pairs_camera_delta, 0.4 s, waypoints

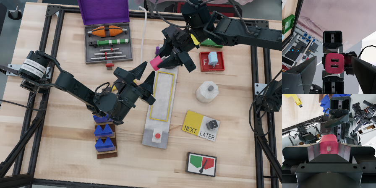R 60 -106 796, -81 55 21, 29 68 -67, 33. L 26 -82 806, 57 -81 14, -50 -48 -72, 53. Camera 964, 0 -26 -97

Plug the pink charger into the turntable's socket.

R: position x=+0 y=+0 z=+0 grip=-6 | L: position x=+9 y=-6 z=-4 rotation rx=-0.1 ry=+0.3 rz=-0.1 grip=-1
